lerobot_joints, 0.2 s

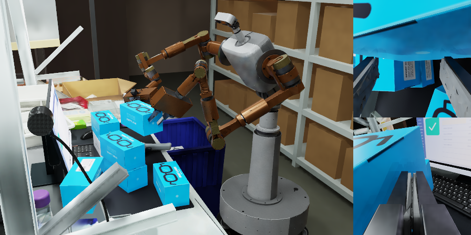R joints 11 70 23 -89 5 39 75, 638 100 754, 69 70 -17, 67 -71 -23, 0. L joints -4 89 -97 -108 -14 126 57, 582 323 753, 54 -37 -76, -84 -25 -48, 40. Camera 979 1677 1279, -32 -88 -34, -94 34 0
{"right_j1.pos": 11.0, "right_j2.pos": 70.0, "right_j3.pos": 22.8, "right_j4.pos": -89.1, "right_j5.pos": 5.3, "right_j6.pos": 38.9, "right_j7.pos": 74.9, "right_grip.pos": 0, "left_j1.pos": -3.8, "left_j2.pos": 89.3, "left_j3.pos": -97.5, "left_j4.pos": -107.9, "left_j5.pos": -14.3, "left_j6.pos": 125.8, "left_j7.pos": 56.7, "left_grip.pos": 48}

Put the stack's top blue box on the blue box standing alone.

{"right_j1.pos": 10.1, "right_j2.pos": 70.0, "right_j3.pos": 22.8, "right_j4.pos": -91.5, "right_j5.pos": 5.0, "right_j6.pos": 41.3, "right_j7.pos": 75.6, "right_grip.pos": 1, "left_j1.pos": -2.6, "left_j2.pos": 89.6, "left_j3.pos": -97.7, "left_j4.pos": -109.1, "left_j5.pos": -15.4, "left_j6.pos": 125.8, "left_j7.pos": 58.0, "left_grip.pos": 48}
